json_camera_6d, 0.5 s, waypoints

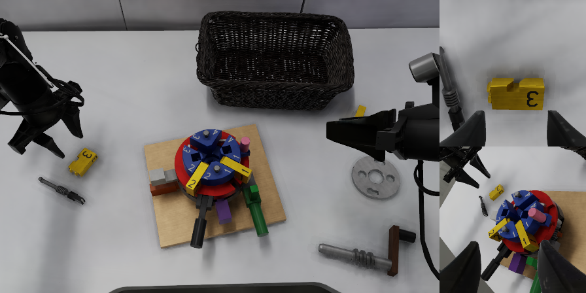R 156 -23 534, -83 -9 56, 56 -14 81, 39. L -268 -9 728, 15 58 80, 51 -74 44, 39. Camera 698, 1 -50 -87
{"right": {"position": [0.156, -0.023, 0.534], "rotation": [-0.005, -0.986, -0.168, 0.565, -0.141, 0.813], "gripper": 0.039}, "left": {"position": [-0.268, -0.009, 0.728], "rotation": [-0.849, -0.342, 0.402, 0.507, -0.742, 0.440], "gripper": 0.039}}

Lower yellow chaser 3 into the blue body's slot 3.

{"right": {"position": [0.156, -0.023, 0.534], "rotation": [-0.005, -0.986, -0.168, 0.565, -0.141, 0.813], "gripper": 0.040}, "left": {"position": [-0.265, -0.004, 0.734], "rotation": [-0.848, -0.348, 0.399, 0.508, -0.746, 0.430], "gripper": 0.068}}
